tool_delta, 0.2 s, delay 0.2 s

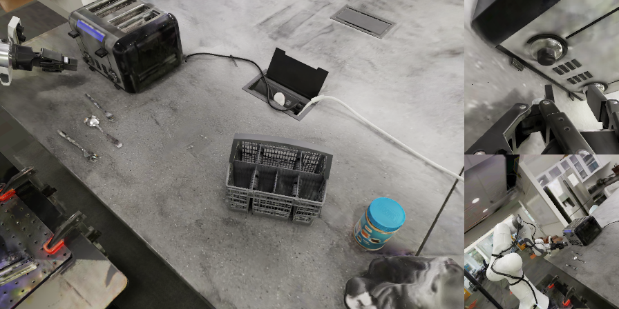R -510 686 884, 89 38 26, 46 -77 -44, 41. Camera 750, 0 80 60, 100 0 0

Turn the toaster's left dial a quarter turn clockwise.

R504480497499496492499
